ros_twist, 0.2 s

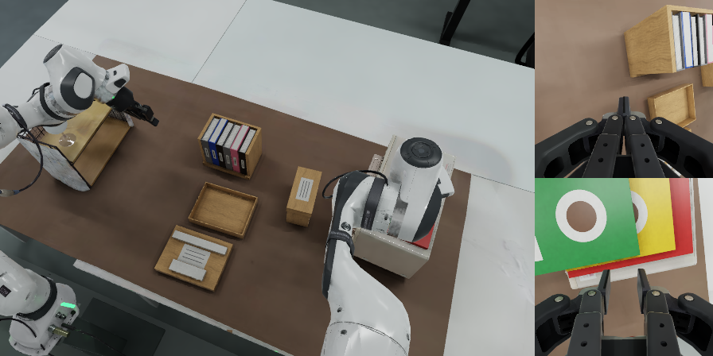R 496 -490 294, 14 -12 -98, -23 -97 9, 28. L 591 290 201, 21 -50 -84, -14 -87 48, 1. Camera 5 -341 1189, 46 19 -87, 38 -93 0

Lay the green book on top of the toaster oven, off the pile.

right_twist: {linear: {x: -0.072, y: 0.103, z: 0.014}, angular: {x: -0.84, y: -0.31, z: 0.05}}
right_gripper: {position: 0.042}
left_twist: {linear: {x: 0.000, y: 0.000, z: 0.000}, angular: {x: 0.00, y: 0.00, z: 0.00}}
left_gripper: {position: 0.001}
